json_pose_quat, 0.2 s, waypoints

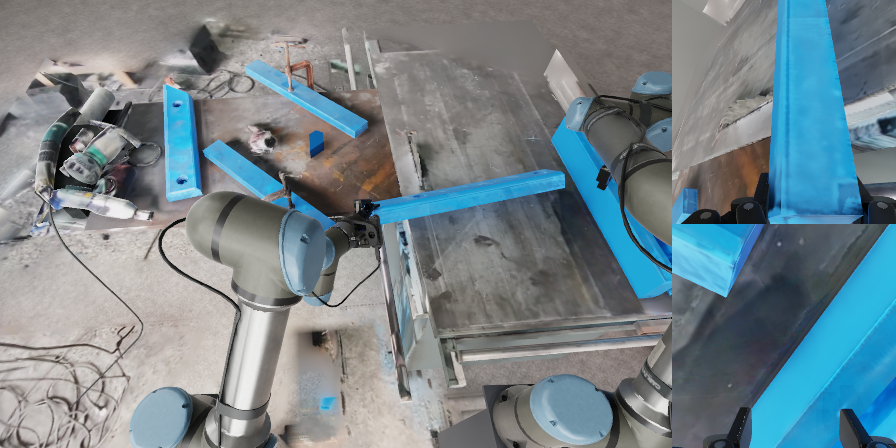R 597 -742 134, -8 -17 -98, 61 -79 8, 61. L 543 -75 74, 67 -57 -48, -65 -14 -75, 50. Camera -103 47 995, 56 0 -83, -3 -100 -1
{"right": {"position": [0.597, -0.742, 0.134], "rotation": [0.066, 0.943, 0.318, -0.067], "gripper": 0.061}, "left": {"position": [0.543, -0.075, 0.074], "rotation": [0.080, -0.563, 0.649, -0.505], "gripper": 0.050}}

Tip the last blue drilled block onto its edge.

{"right": {"position": [0.595, -0.731, 0.137], "rotation": [0.083, 0.911, 0.394, -0.084]}, "left": {"position": [0.557, -0.072, 0.082], "rotation": [0.005, -0.611, 0.643, -0.462], "gripper": 0.011}}
